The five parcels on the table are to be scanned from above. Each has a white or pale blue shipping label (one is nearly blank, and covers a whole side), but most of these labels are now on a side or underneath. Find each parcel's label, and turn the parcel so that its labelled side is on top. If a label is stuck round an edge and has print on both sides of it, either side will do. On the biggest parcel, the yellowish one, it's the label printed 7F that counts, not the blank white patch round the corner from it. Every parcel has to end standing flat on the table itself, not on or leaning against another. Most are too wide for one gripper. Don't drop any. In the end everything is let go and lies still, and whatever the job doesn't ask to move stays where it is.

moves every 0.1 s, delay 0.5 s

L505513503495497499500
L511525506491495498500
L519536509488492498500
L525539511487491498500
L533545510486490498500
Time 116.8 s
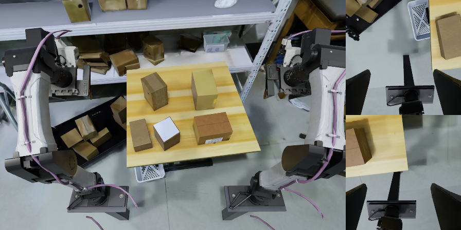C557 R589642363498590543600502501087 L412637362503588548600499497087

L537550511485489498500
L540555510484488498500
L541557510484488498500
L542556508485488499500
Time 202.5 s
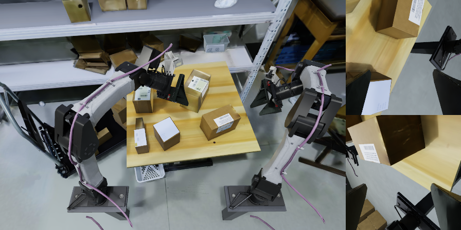C557 R584676372429570509570571509087 L503655372581558510550442436086

R503489495503499495500 L494476500504499496500
R503489495504499496500 L494476500504499496500
R503489495504499496500 L494476500504499496500
R502489495504499496500 L495476500504499496500
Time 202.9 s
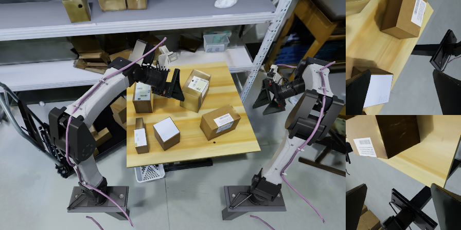C557 R586675371431572508573568511087 L500652373580559513552443437086

R502489495503499496500 L495476500504499496500
R502489495503499496500 L496478500504499496500
R502489495503499496500 L497482500503500497500
R502489496504499496500 L497484500502500497500
R502490496504499496500 L497484500502500497500
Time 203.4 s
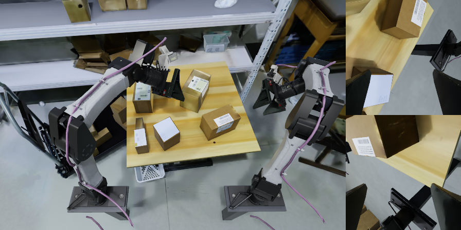C557 R586675371432573508573567512087 L500651373580558514552443437086

R502490496504499496500 L497485500502500497500
R502490496504499496500 L497485500502500497500
R502490496504499496500 L497485499502500497500
R502490496504499496500 L498485499502500497500
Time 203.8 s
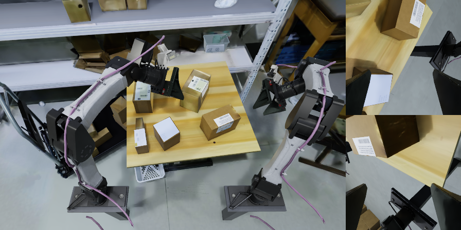C557 R586675371432572508573568511087 L500649373580557515552444436086

R502491496503499496500 L498485499502500497500
R502495497 L498485499502500498500
R501499498 L498485499502500497500
L498485500502500497500
L498486500502500497500
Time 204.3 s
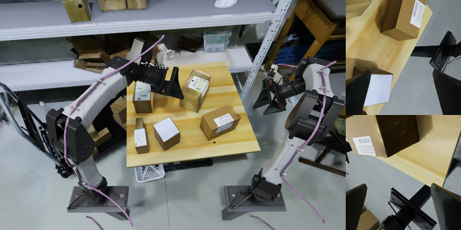C557 R586674371432573509573567512087 L500649373580557515552444436086

L498486500502500497500
L498486500502500497500
L498486500502500497500
L498486500502500497500
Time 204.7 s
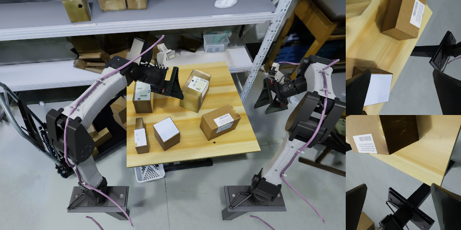C557 R586673371434575510575564515087 L500649373580558515552444436086

L498486499502500497500
L499488498
L500493498
L501497498
L501498499
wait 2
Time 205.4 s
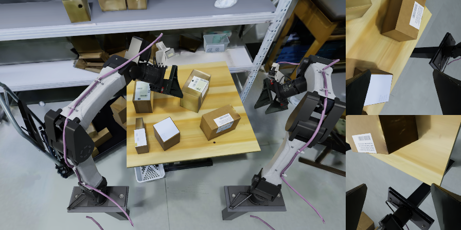C557 R586673370434575510575564515087 L499646373581556517552444435086

hold
hold
hold
hold
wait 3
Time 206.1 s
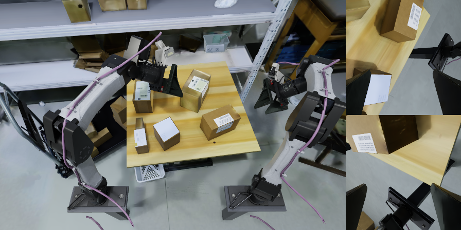C557 R586673370434575510575564514087 L499645373582555517551444435086

hold
hold
hold
hold
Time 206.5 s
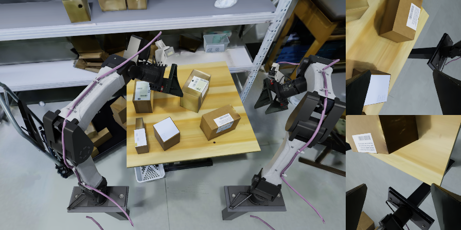C557 R586673370434575510575564514087 L499645373582555516551444435086

hold
hold
hold
hold
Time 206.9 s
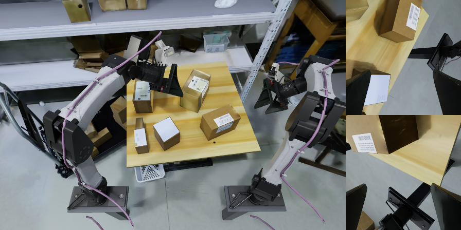C557 R586673370434575510575564514087 L499645373582555516551444435086

hold
hold
hold
hold
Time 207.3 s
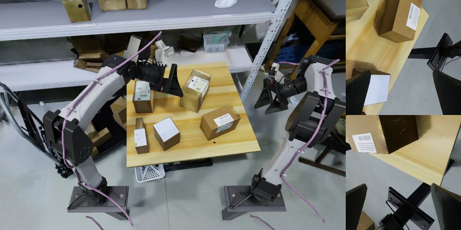C557 R586673370434575510575564514087 L499645373582555516551444435086

done
